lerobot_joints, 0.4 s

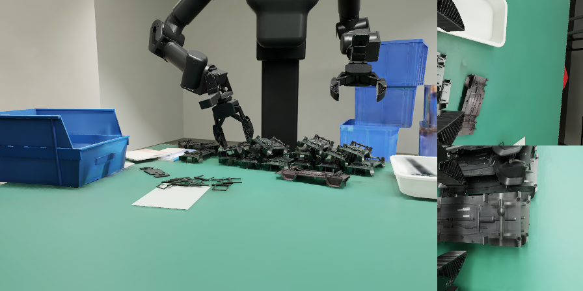R joints 21 -47 29 -115 -111 31 -55, 128 -151 57, -5 29 -96, -36 -90 -26, 88. L joints 57 12 3 -143 8 26 -3, 267 213 218, 80 -16 -58, -18 -98 2, 105. Camera 1393 -61 268, -98 -12 -17, -12 99 -1
{"right_j1.pos": 20.9, "right_j2.pos": -46.9, "right_j3.pos": 28.9, "right_j4.pos": -115.4, "right_j5.pos": -110.5, "right_j6.pos": 30.5, "right_j7.pos": -54.5, "right_grip.pos": 84, "left_j1.pos": 57.3, "left_j2.pos": 12.2, "left_j3.pos": 2.9, "left_j4.pos": -143.5, "left_j5.pos": 7.6, "left_j6.pos": 26.4, "left_j7.pos": -2.6, "left_grip.pos": 100}

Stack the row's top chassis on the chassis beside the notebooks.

{"right_j1.pos": 19.6, "right_j2.pos": -45.5, "right_j3.pos": 30.1, "right_j4.pos": -112.8, "right_j5.pos": -109.1, "right_j6.pos": 31.1, "right_j7.pos": -53.3, "right_grip.pos": 83, "left_j1.pos": 57.3, "left_j2.pos": 12.2, "left_j3.pos": 2.9, "left_j4.pos": -143.5, "left_j5.pos": 7.6, "left_j6.pos": 26.4, "left_j7.pos": -2.6, "left_grip.pos": 100}
